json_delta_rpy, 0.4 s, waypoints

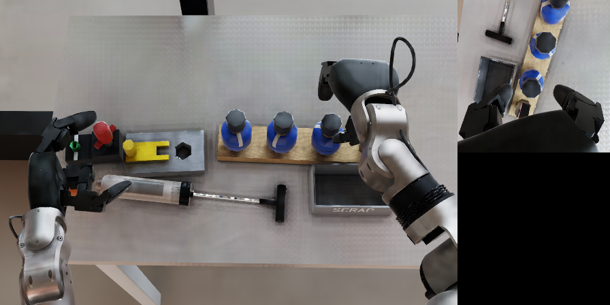R 380 -123 119, -5 26 -97, 97 25 1, 56, tips -14 50 130, -16 115 128, -47 42 59. L 313 187 156, 50 -86 -2, 86 50 0, 96, tips 17 29 123, 16 142 132, 45 42 56. Camera 8 -4 865, 39 4 -92, 2 -100 -3

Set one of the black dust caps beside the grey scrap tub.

{"right": {"position": {"x": -2.7, "y": -0.2, "z": -22.2}, "rotation": {"roll": -0.3, "pitch": 0.6, "yaw": 0.3}, "grip": 0.55, "thumb": {"thumb_x": -0.1, "thumb_y": -0.8, "thumb_z": 0.0}, "index": {"index_x": -0.2, "index_y": 0.7, "index_z": 0.0}}}
